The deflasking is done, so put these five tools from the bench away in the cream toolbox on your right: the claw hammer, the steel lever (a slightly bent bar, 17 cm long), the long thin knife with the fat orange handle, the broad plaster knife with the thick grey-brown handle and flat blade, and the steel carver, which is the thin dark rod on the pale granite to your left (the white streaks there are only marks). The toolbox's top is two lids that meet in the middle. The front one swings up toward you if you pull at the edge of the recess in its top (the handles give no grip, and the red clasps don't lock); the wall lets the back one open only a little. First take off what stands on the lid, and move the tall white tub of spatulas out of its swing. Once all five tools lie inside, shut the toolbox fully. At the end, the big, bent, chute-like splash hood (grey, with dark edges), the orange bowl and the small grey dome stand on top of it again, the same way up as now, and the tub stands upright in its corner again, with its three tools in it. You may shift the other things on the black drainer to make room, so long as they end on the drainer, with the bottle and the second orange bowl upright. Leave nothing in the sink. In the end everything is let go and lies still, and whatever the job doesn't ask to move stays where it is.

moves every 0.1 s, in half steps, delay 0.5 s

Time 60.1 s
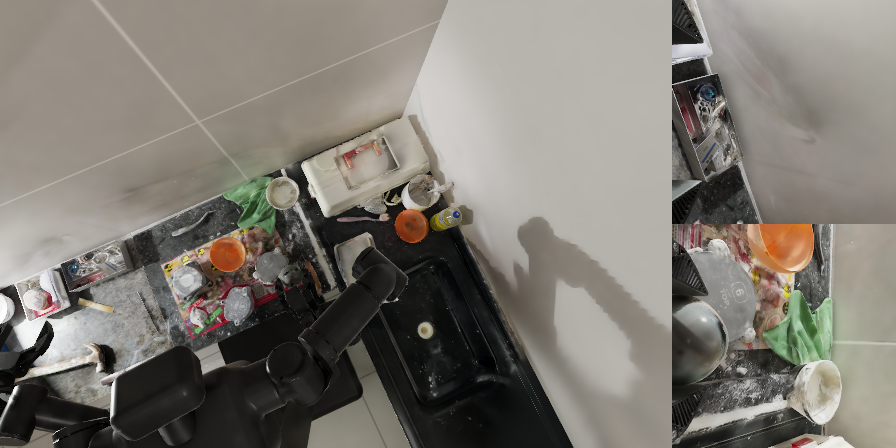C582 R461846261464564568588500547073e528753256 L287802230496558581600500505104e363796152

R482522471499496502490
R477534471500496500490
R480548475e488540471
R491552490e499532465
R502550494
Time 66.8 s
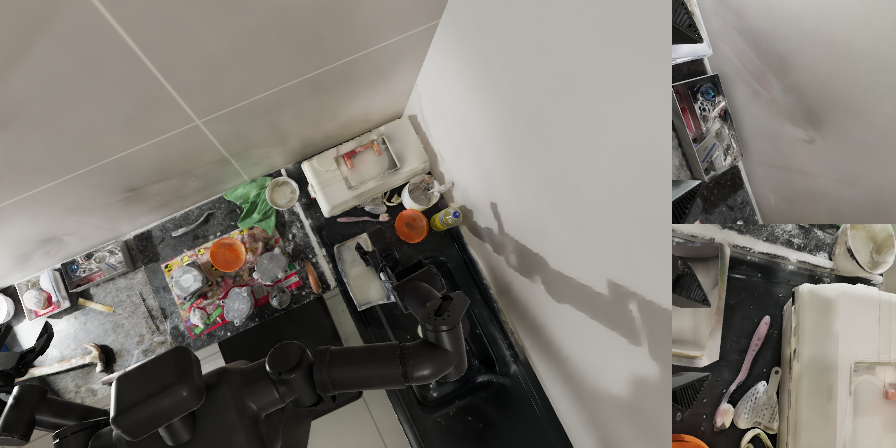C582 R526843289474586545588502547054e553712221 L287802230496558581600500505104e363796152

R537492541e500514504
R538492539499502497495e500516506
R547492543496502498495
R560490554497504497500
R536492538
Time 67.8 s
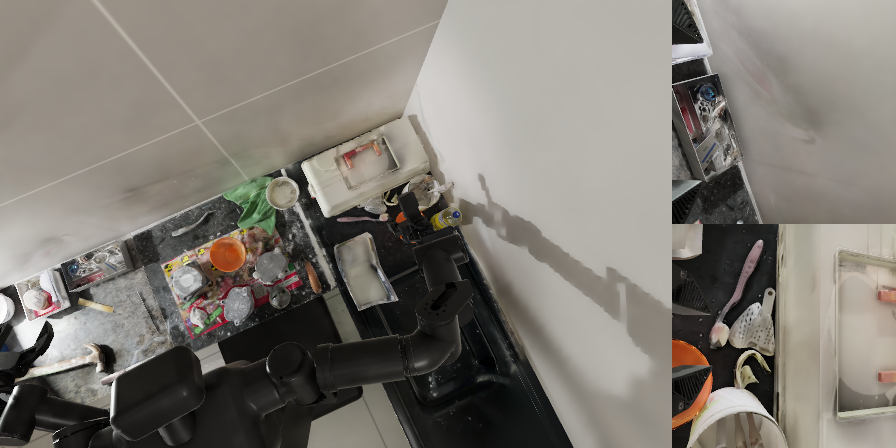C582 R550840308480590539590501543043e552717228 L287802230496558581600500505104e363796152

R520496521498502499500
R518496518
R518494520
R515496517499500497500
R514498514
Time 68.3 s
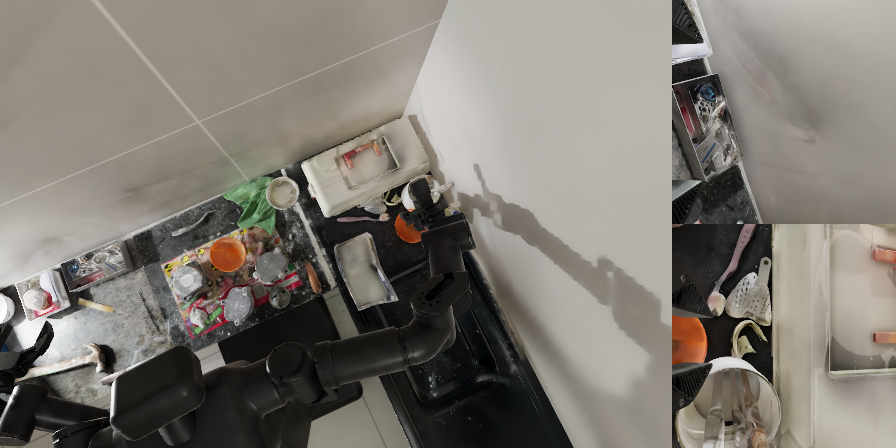C582 R559839315483592536590501543039e551720233 L287802230496558581600500505104e363796152

R510496517
R512496513
R511496515
R506496511
R501498507
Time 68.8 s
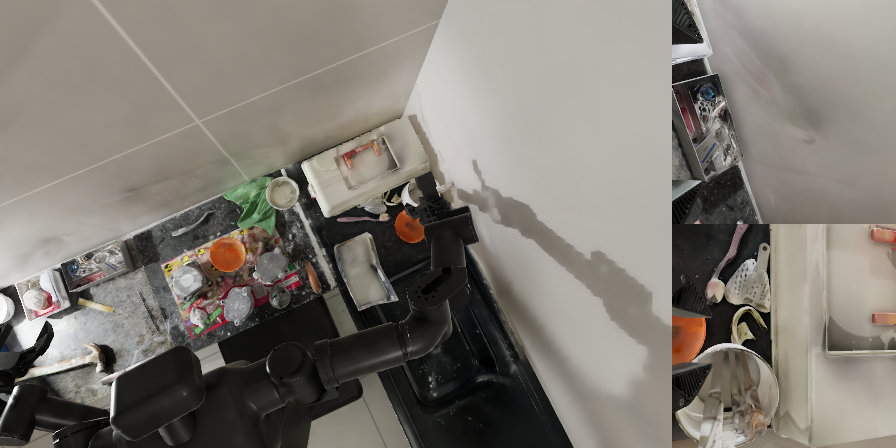C582 R564839318484593534591501542039e550723236 L287802230496558581600500505104e363796152

R500498504
R500498504
hold
hold
hold
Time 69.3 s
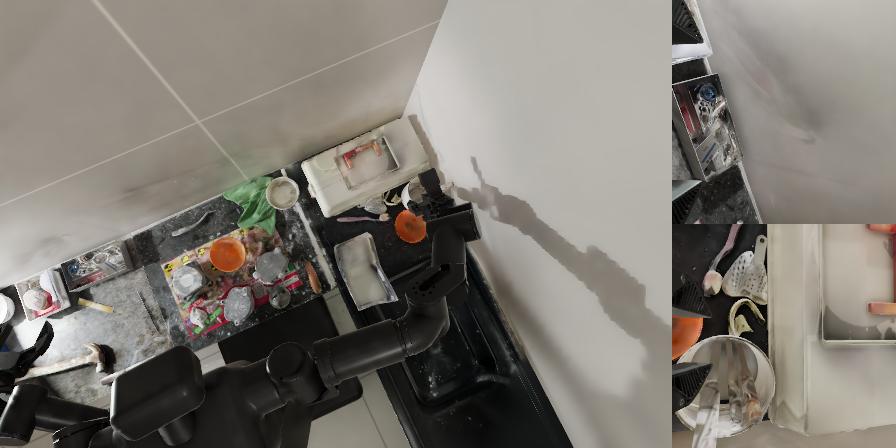C582 R566839320484593534591501542039e549724238 L287802230496558581600500505104e363796152

Re504506491
Re508516481
R496496505e509526473
R493496508e509540467
R494504498e508562458
R498512488e505584450
R491518490e503586456
R483522493e499578465
R475526498e496568477
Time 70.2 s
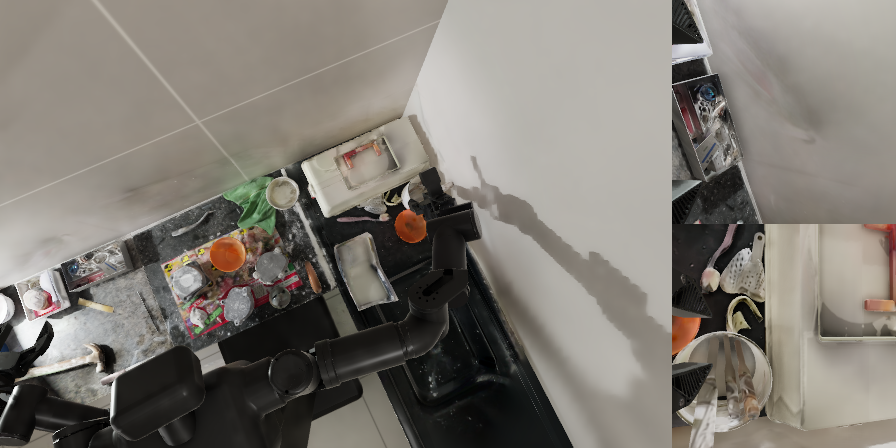C582 R566837322484592535591500542039e550726235 L287802230496558581600500505104e363796152

R471526501e494556487
R471524501
R476520501
R488520493
R492522488494500498500
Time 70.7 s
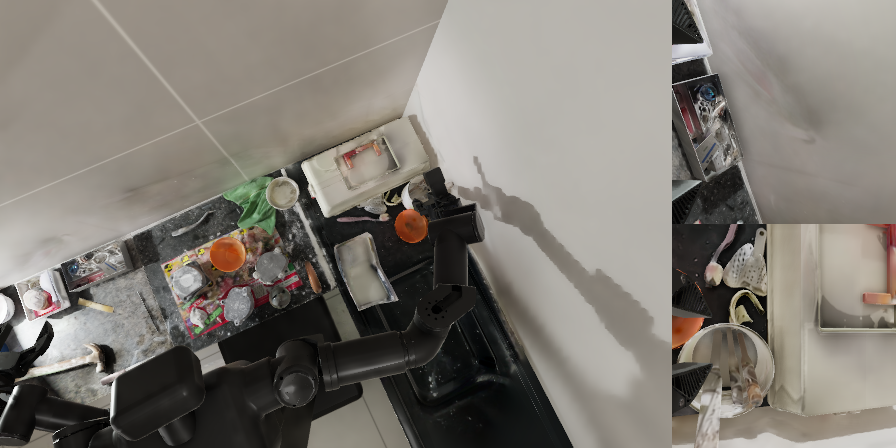C582 R569835321485592536591499541039e551731230 L287802230496558581600500505104e363796152

R492522488494500498500
R493520491494498498500
R496514494
R500508496
R500504496
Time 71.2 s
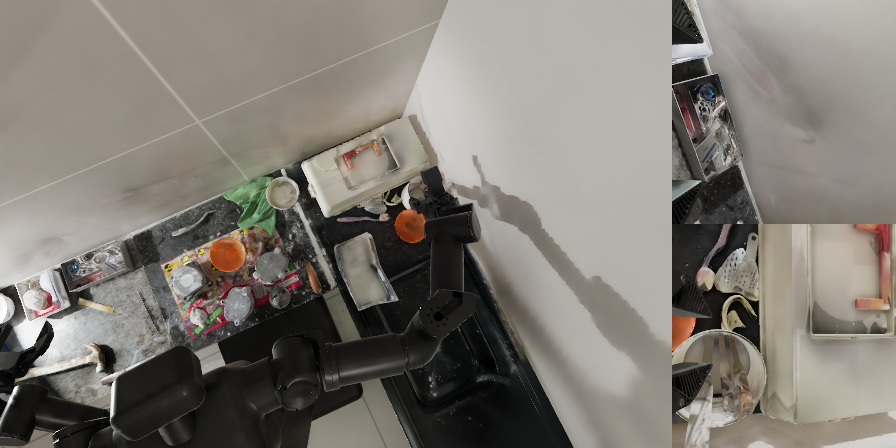C582 R567836322484592536591500541039e551736228 L287802230496558581600500505104e363796152

R499504497
hold
hold
hold
hold
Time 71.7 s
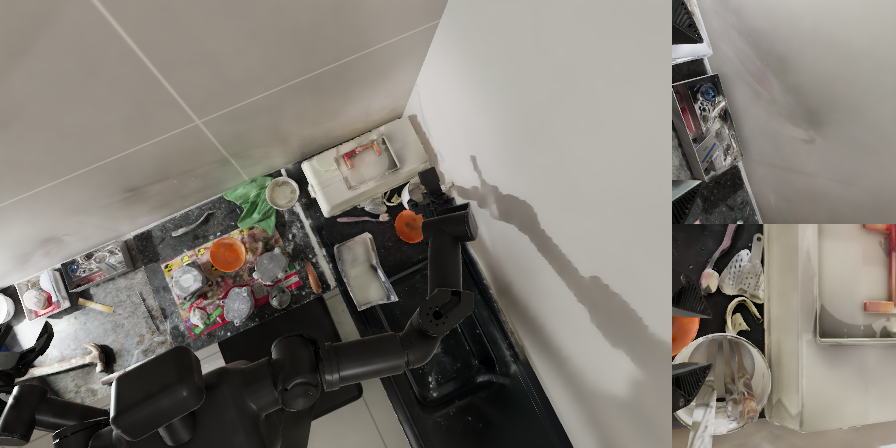C582 R566838321484593534591500542039e550737229 L287802230496558581600500505104e363796152

R493518506
R487538512
R489550517
R491548518
R492538519
R492530520
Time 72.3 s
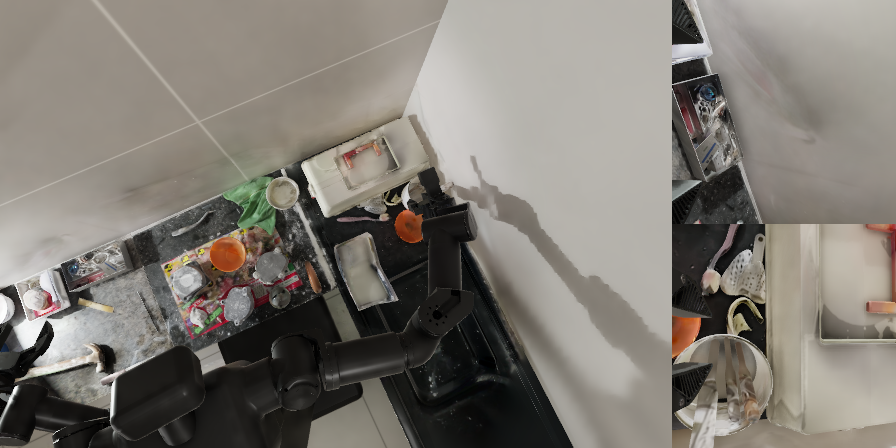C582 R565839321484593534591501542039e550738230 L287802230496558581600500505104e363796152

R490520515
R491516511
R494516509
R495516507
R494514509
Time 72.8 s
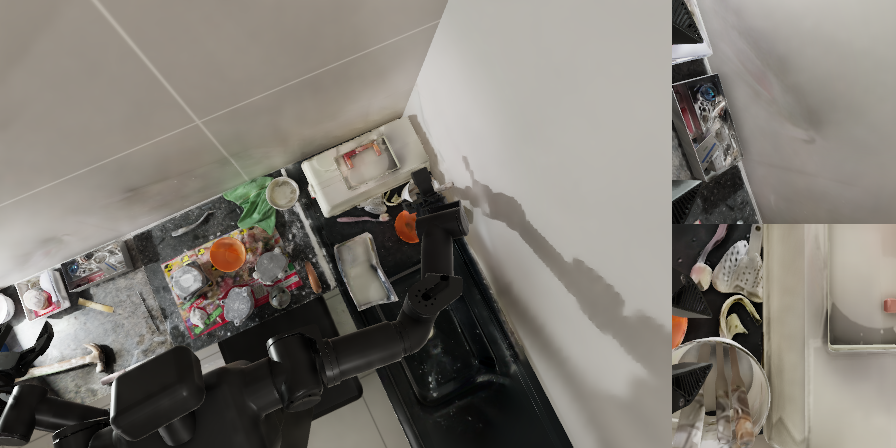C582 R563850324485593533591500542039e546742236 L287802230496558581600500505104e363796152

R495514507
R495514507
R496512505
R496506505500502500461
R497502501500500500461
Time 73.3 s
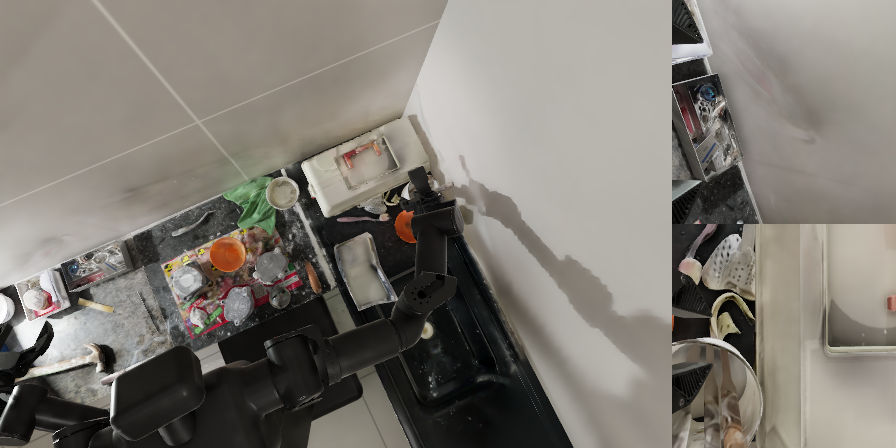C582 R562854326484593534591500542039e544748238 L287802230496558581600500505104e363796152

R500500500500500500471
R500502500500500500491
R500502500500500500494
R500502500501500498494
R500502500500500500494
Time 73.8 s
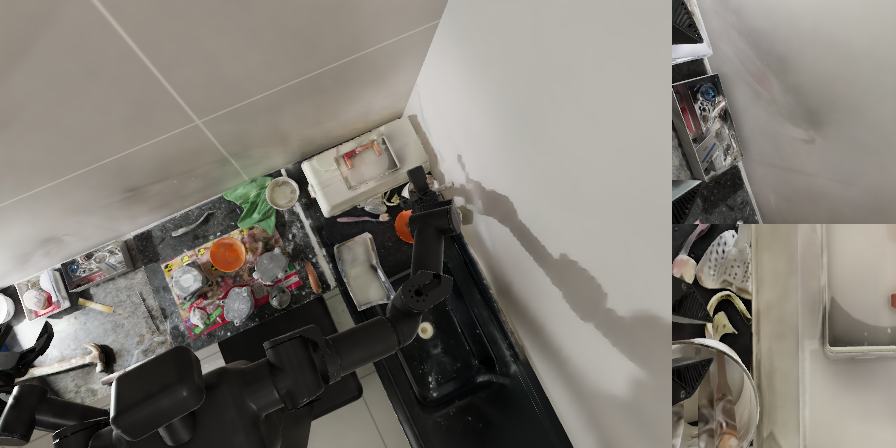C582 R561856327484593534591500541019e542751239 L287802230496558581600500505104e363796152

hold
hold
hold
hold
R503484497
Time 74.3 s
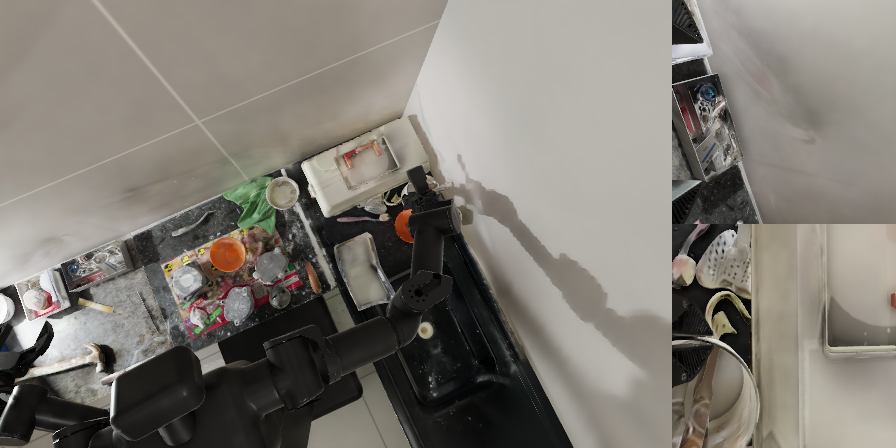C582 R561856327484593534591500541007e542751239 L287802230496558581600500505104e363796152

R510468496
R516452498
R516446498
R512444498
R512444496
R510444496
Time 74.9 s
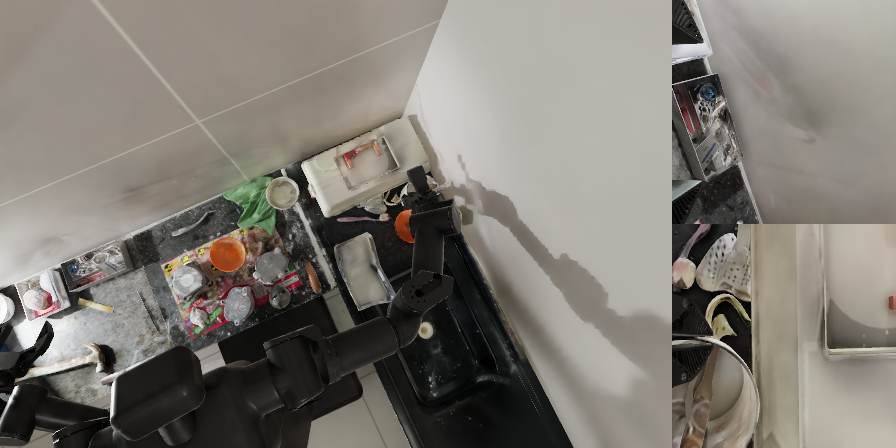C582 R561855327483593534591501541007e543749239 L287802230496558581600500505104e363796152

R511446494
R502454484
R490460477
R475472460
R463484446
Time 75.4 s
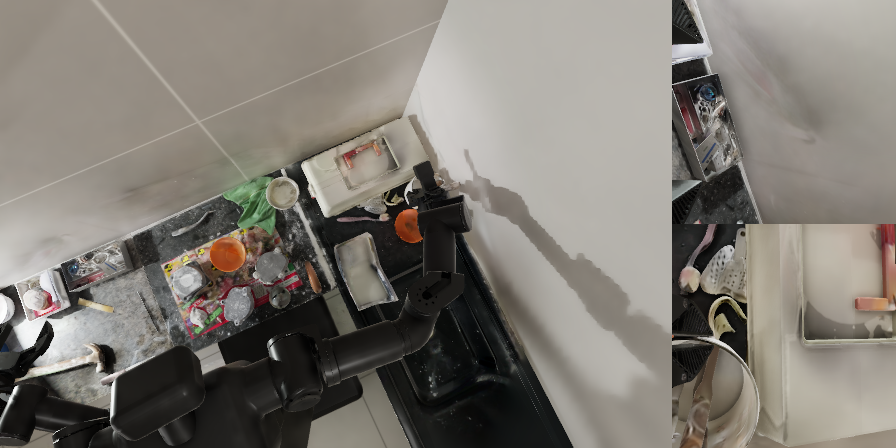C582 R563841327483592534591501541007e548738236 L287802230496558581600500505104e363796152

R475494460
R475494462
R471494449
R465496436
R470496436
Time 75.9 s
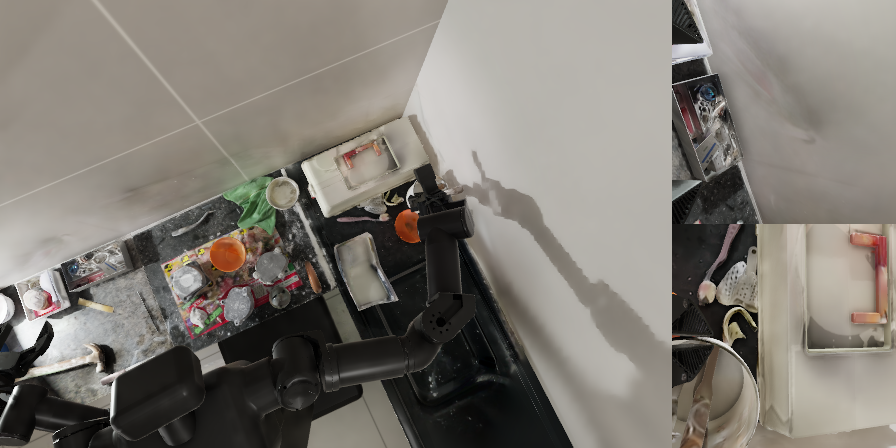C582 R561833320484593533591501541007e551736225 L287802230496558581600500505104e363796152

R472496437
R473498433
R478498433
R481496430
R484496429
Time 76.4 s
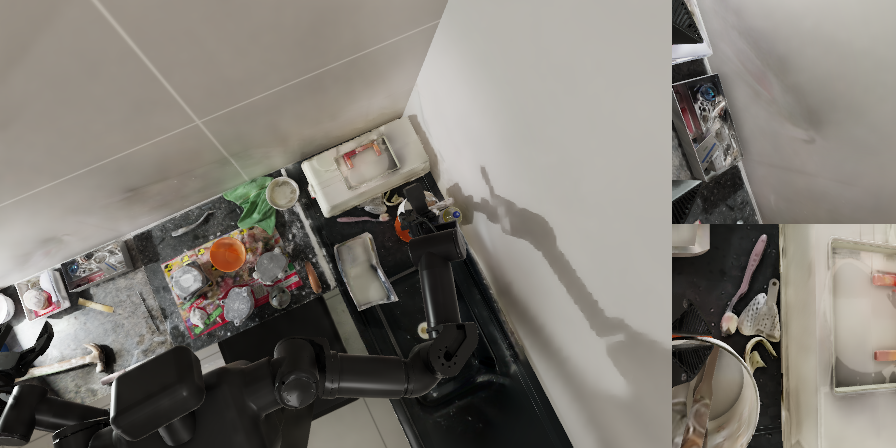C582 R554832306484593533591501541007e553739209 L287802230496558581600500505104e363796152

R485498429
R487498430
R489498431
R491502436
R492508441
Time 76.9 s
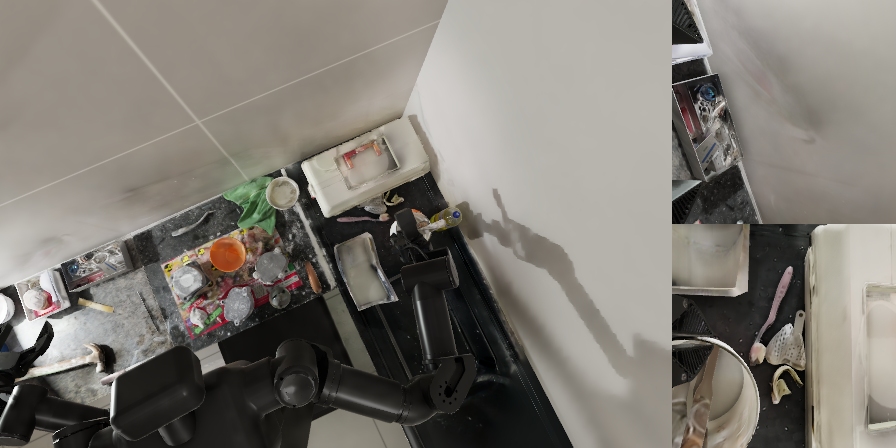C582 R547832289484593534591501541007e551739192 L287802230496558581600500505104e363796152

R495530459
R497548475
R499562491
R498562499
R498554504
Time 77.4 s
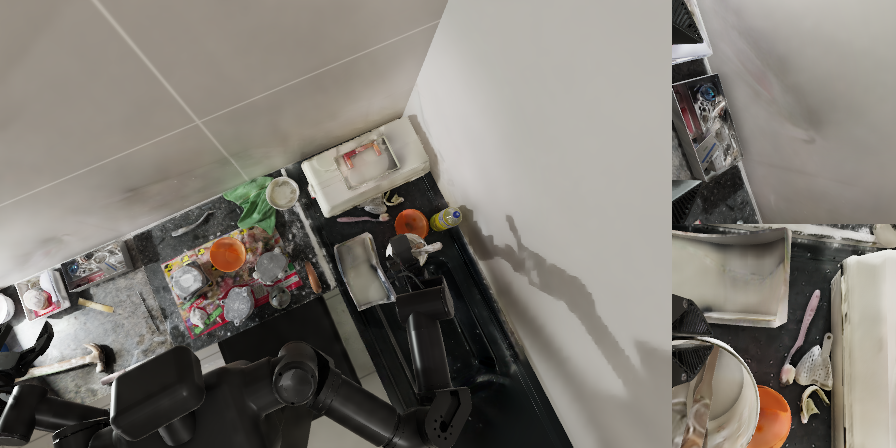C582 R544833272484593534591501541007e547737177 L287802230496558581600500505104e363796152

R498544504
R500526504
R500520504
R502520505
R501520503
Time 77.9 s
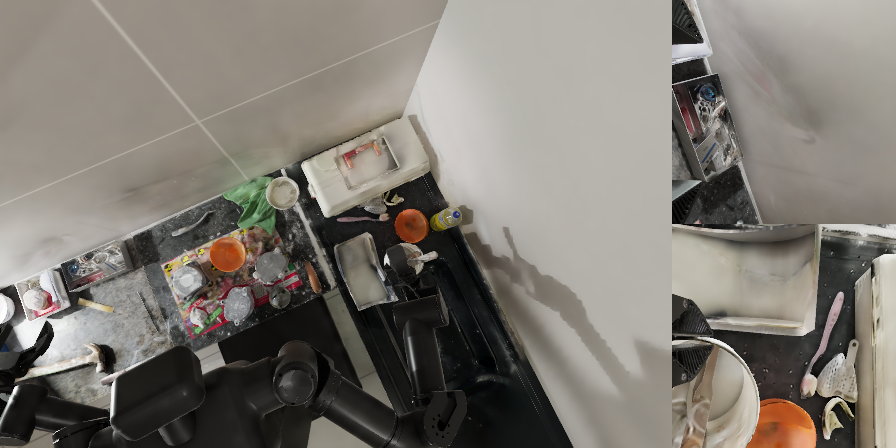C582 R543845267484593534591501541007e545739175 L287802230496558581600500505104e363796152

R502516505
R502514505
R502514505
R502514505
R502512505
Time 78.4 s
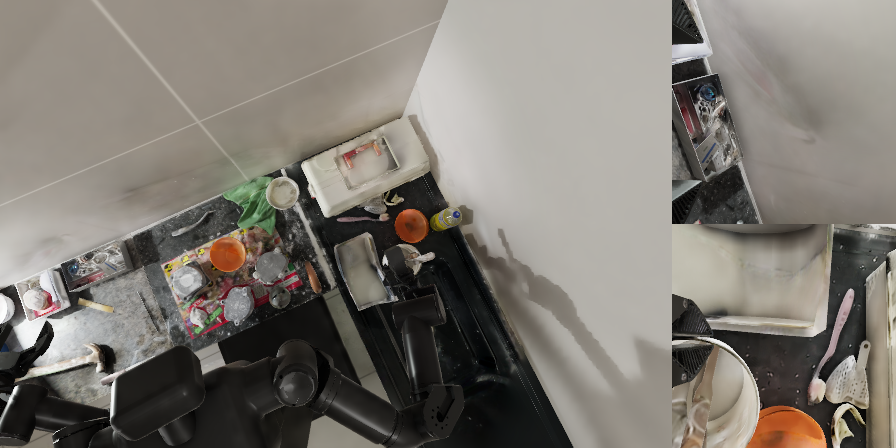C582 R543852267484593533591501541007e545743177 L287802230496558581600500505104e363796152

R502506505
R502502505
R502498505
R502498505
R502498505
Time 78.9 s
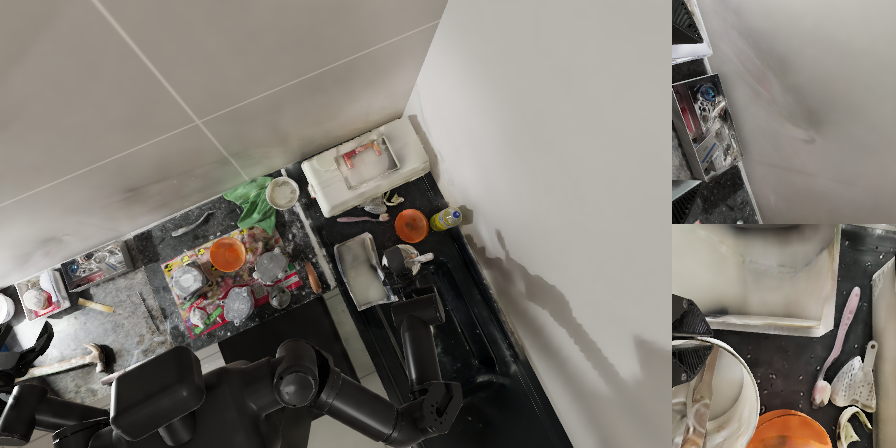C582 R543856267484593533591501541007e545745178 L287802230496558581600500505104e363796152

R502498505
R503498503
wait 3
R502500501501500498530
R500500500501500498530
R496500498500500500525
R496502498500500500510
hold
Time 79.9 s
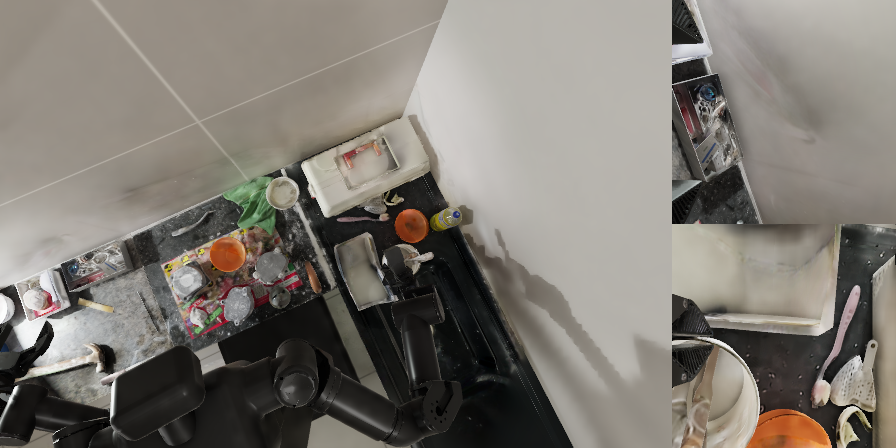C582 R543856267484593534591501541007e545745178 L287802230496558581600500505104e363796152

hold
hold
hold
R504476491
R509450482
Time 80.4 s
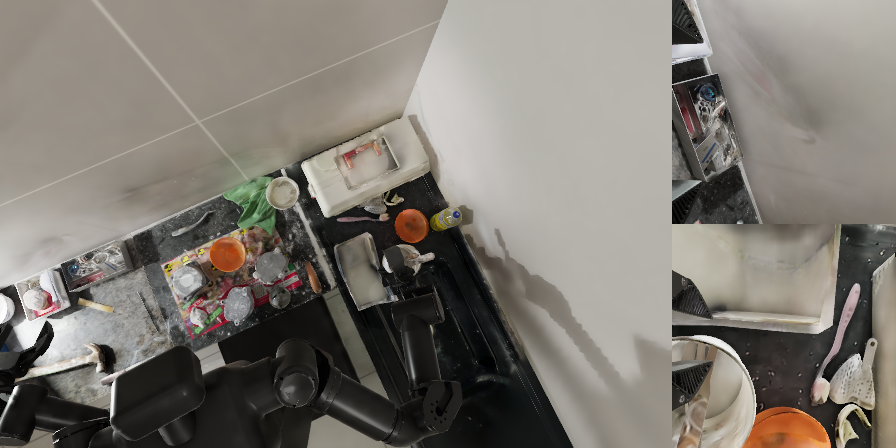C582 R543856268485593534591500541035e545745178 L287802230496558581600500505104e363796152

R510440485
R509442493
R500454522499500497500
R493468545499500493500
R485476569501500492492
R482478577500500494492
R481480579500500494493
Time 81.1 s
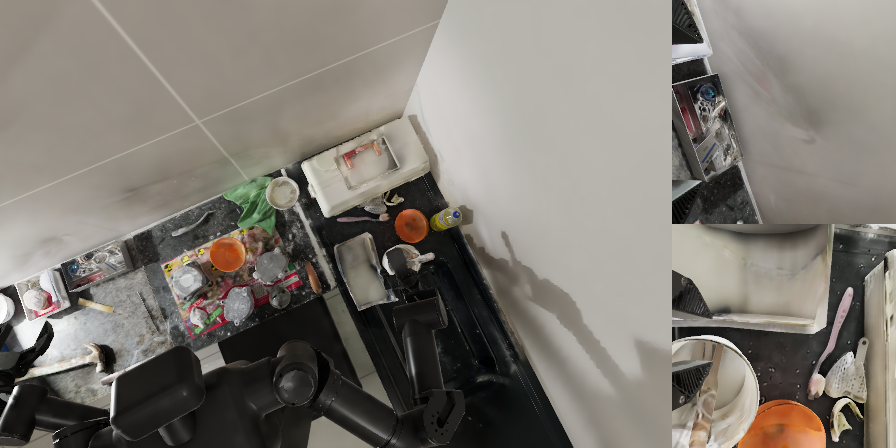C582 R544848266485593534591499541036e545741175 L287802230496558581600500505104e363796152

R489486554
R490488552502502496494
R491490559500504496495
R481484579502500494500
R489490549
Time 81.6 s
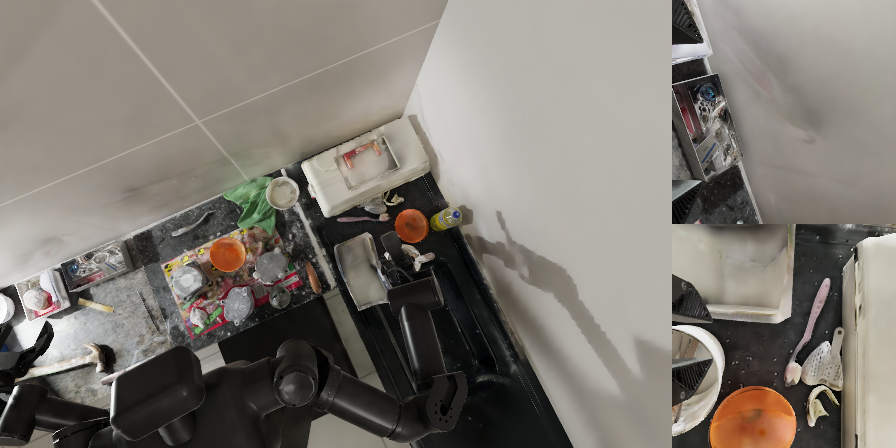C582 R542841277491594532592495540030e548742184 L287802230496558581600500505104e363796152

R489490549500500496494
R490490556498504495494
R484482578500502494495
R489488549
R488488551502500496494
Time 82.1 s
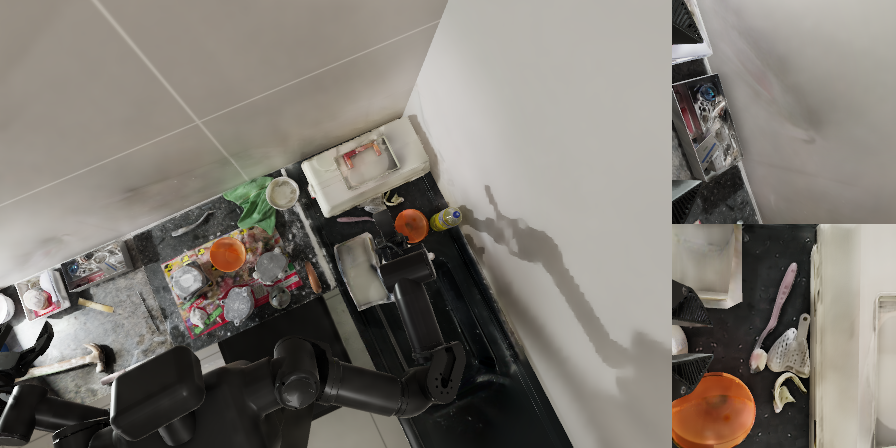C582 R539838292496594533592490539024e550747198 L287802230496558581600500505104e363796152

R488490558498502495495
R484484578500502494500
R490488552e496478557
R489488547500500496495e496470557
R495490554497502492495
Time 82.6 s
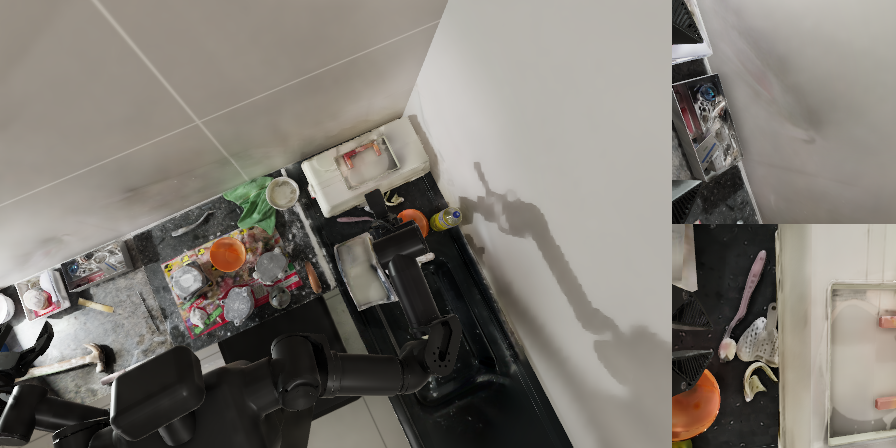C582 R537836305501595532592486538018e550749212 L287802230496558581600500505104e363796152

R490484573499502493500
R494486552
R495486550502502494500
R490490552500502496500
R493482560500502494500e472490558
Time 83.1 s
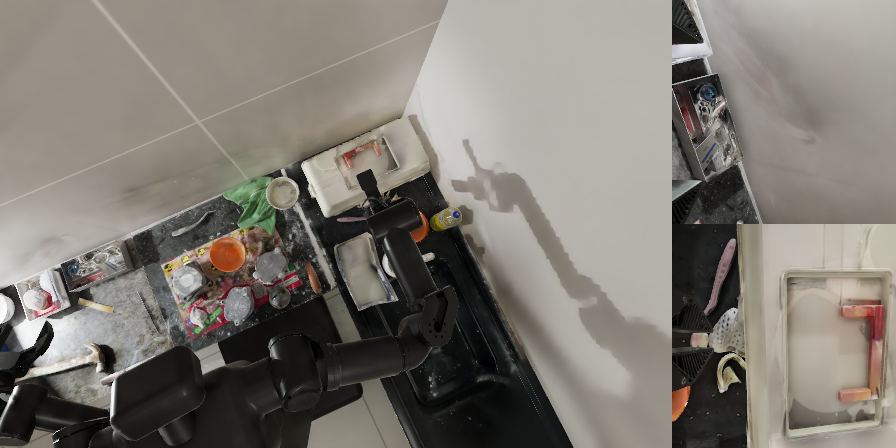C582 R533834318505595531591483537011e548745228 L287802230496558581600500505104e363796152

R491482555e471512544
R491486539
R484490528502500501492
R491494522501502498492
R489496521
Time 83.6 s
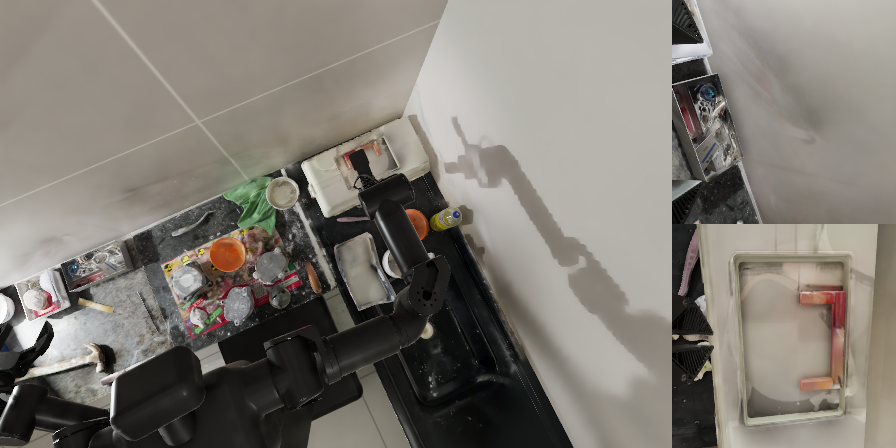C582 R531832331511595530591478536008e544740243 L287802230496558581600500505104e363796152

R492496519
R494496515497500501500
R495498513e489492517
R493496517500500500500e491490516
R500494515
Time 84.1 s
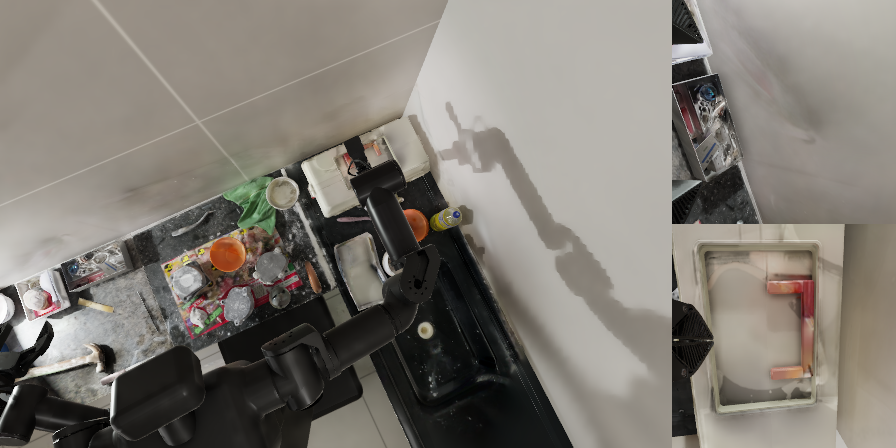C582 R530829339514594531590475535000e539743249 L287802230496558581600500505104e363796152

R503496510
hold
hold
hold
hold
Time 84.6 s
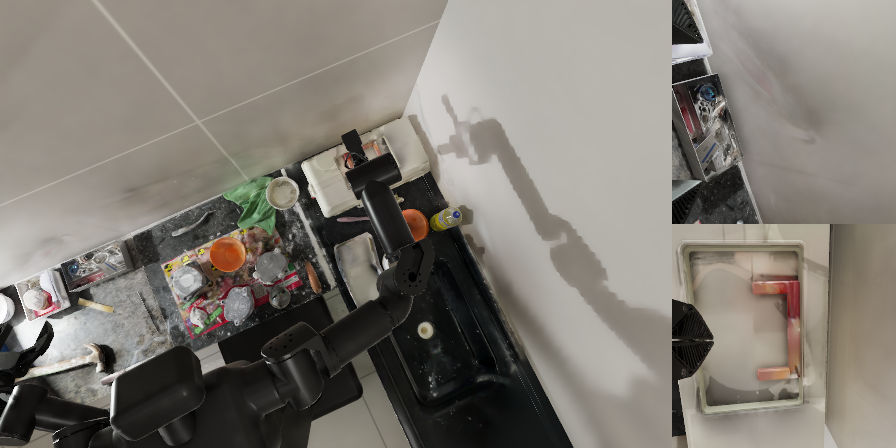C582 R528829343514594530590475535000e536743253 L287802230496558581600500505104e363796152

hold
hold
hold
R501524498
R501542498
R500550494
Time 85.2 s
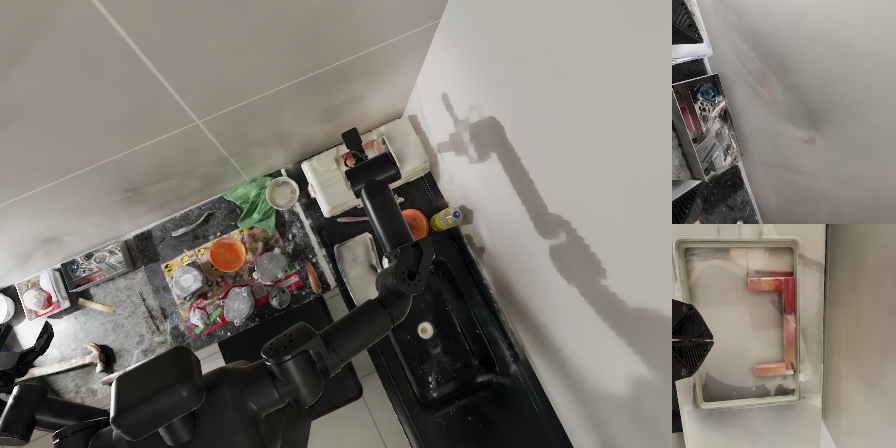C582 R528828344514594531590475535000e535743254 L287802230496558581600500505104e363796152

R502530494
R502524496
R501524498
R500528496
R502522496
R502518496
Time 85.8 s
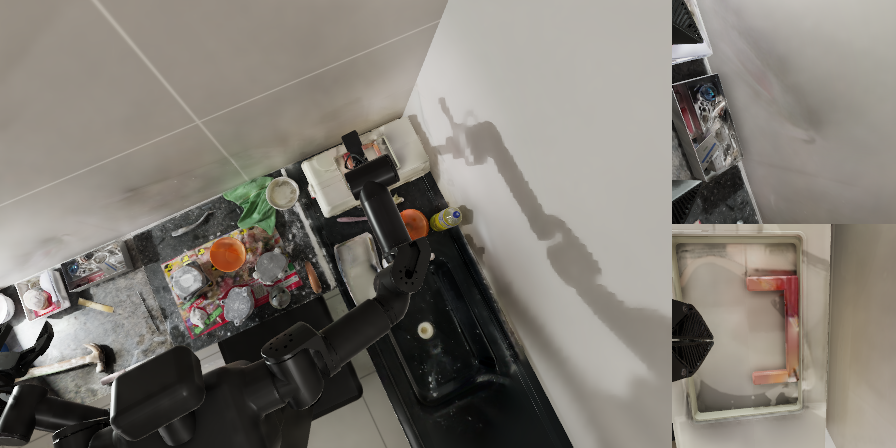C582 R528835344514594531590475535000e534746254 L287802230496558581600500505104e363796152

R502518496
R502520496
R502520496
R500512496
R499506497
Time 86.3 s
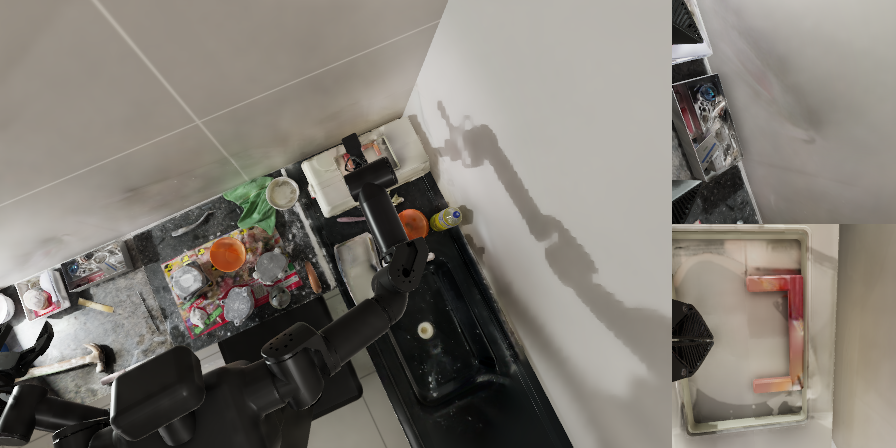C582 R529839344514594531590475535000e533748254 L287802230496558581600500505104e363796152

hold
hold
hold
hold
R504502491
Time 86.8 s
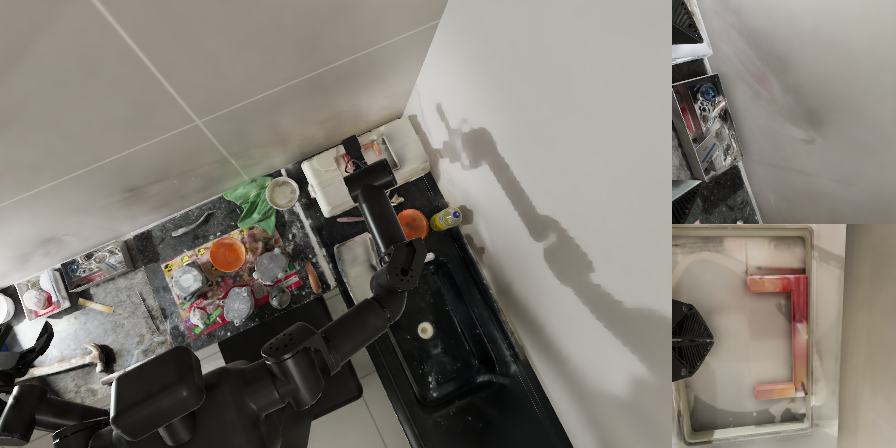C582 R529842344514594531590475535000e533749254 L287802230496558581600500505104e363796152

R507500483
R511498479
R513496479
R512492481
R515492480
R515492480
R515492480
R515490480
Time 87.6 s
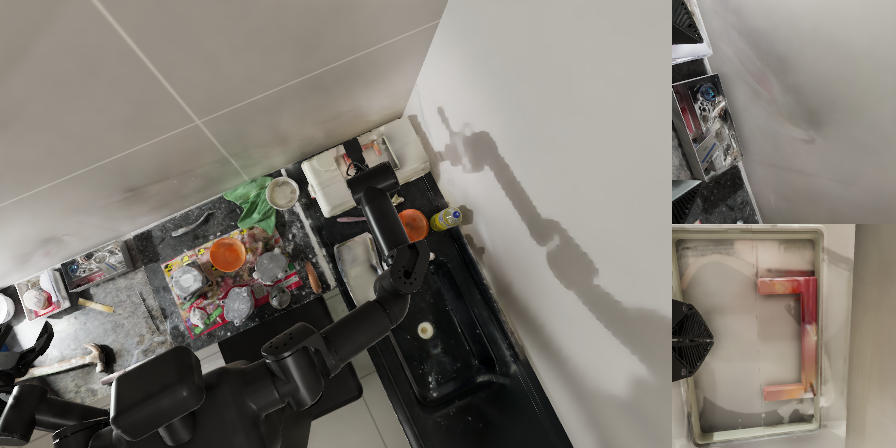C582 R529842341513594531590476535000e535748252 L287802230496558581600500505104e363796152

R515490480
R507476494
R500460511
R486454540
R472454564
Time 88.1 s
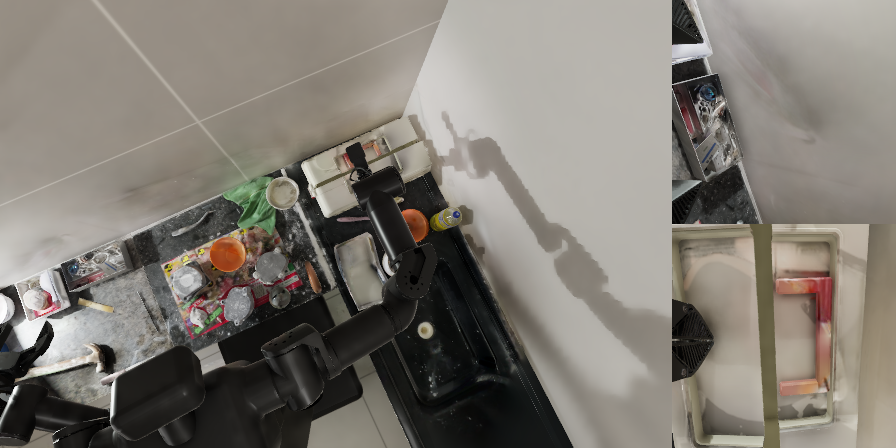C582 R531840337513594531591476535000e538744249 L287802230496558581600500505104e363796152

R470472546
R471474551
R477478556
R472494553
R482514540
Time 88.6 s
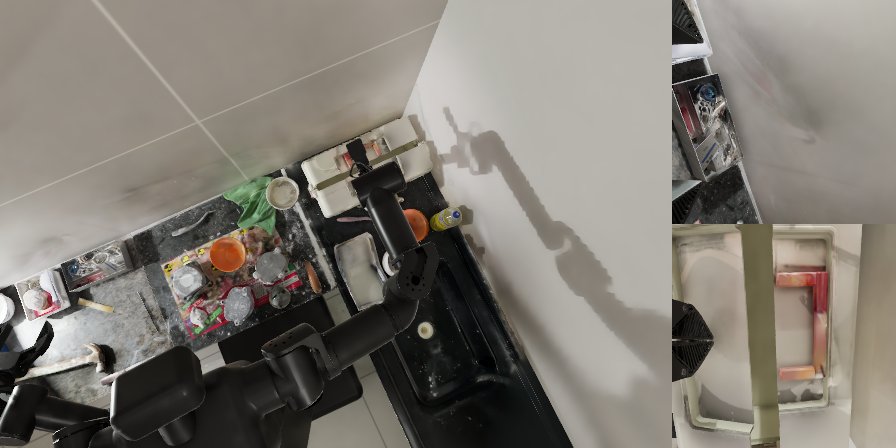C582 R532834339515594529590474535000e538743251 L287802230496558581600500505104e363796152

R494536526
R496544520
R508522490
R518496462
R534476449
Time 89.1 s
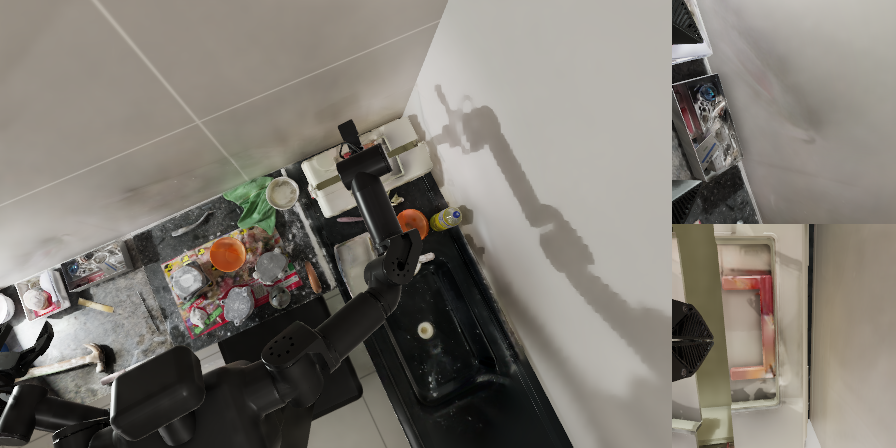C582 R526831351514594530590475535000e529746259 L287802230496558581600500505104e363796152

R534474443e560458458
R539480436e558446457
R544482434
R542492433
R542498433
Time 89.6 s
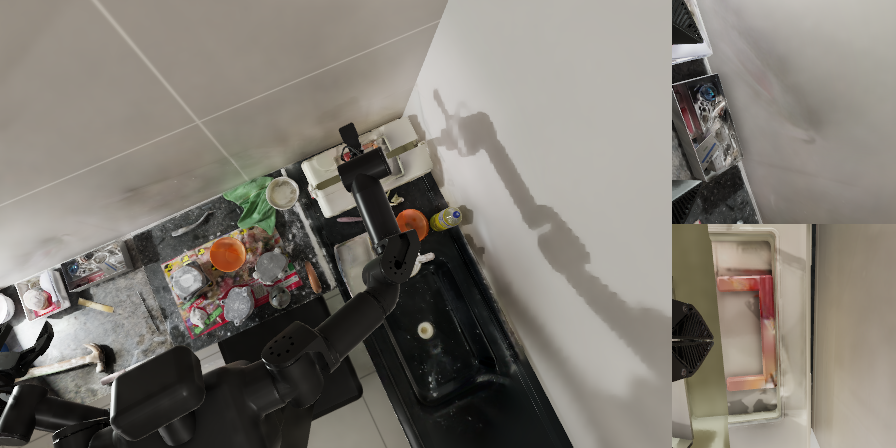C582 R526836349513594531591476535000e530747258 L287802230496558581600500505104e363796152

R544508429498500495500
R544514429497500492500
R534516447495500491500
R524516456
R516516466
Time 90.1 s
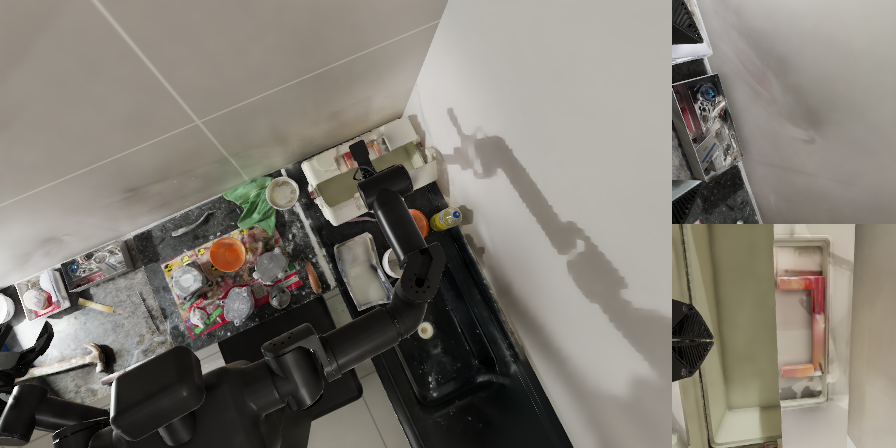C582 R533831335512594532591477534000e542733248 L287802230496558581600500505104e363796152

R520516461
R515512469
R511510479
R508512481
R505512483
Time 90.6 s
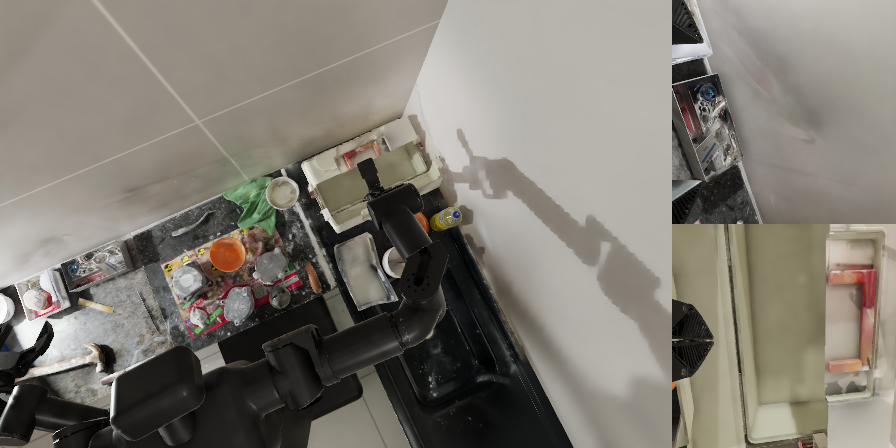C582 R539834323514594531591475534000e545716244 L287802230496558581600500505104e363796152

R506510485
R505508487
R504508484
R504508484
R504504491
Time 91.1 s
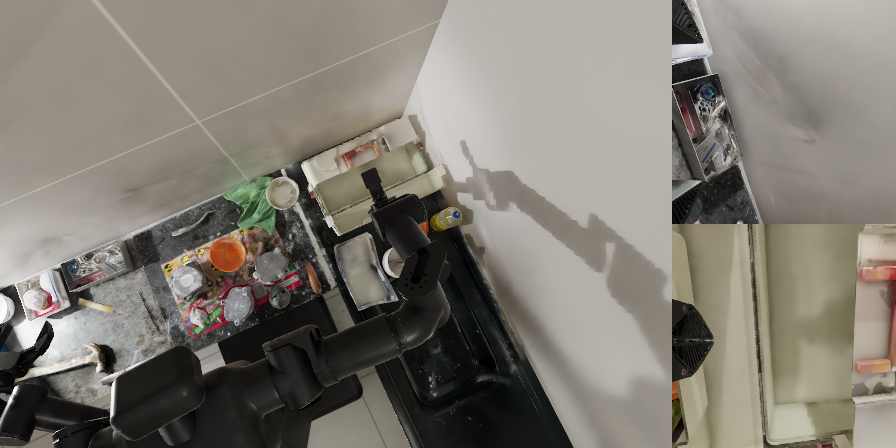C582 R542837317515594530591475534000e545712244 L287802230496558581600500505104e363796152

R502500496
hold
hold
hold
hold
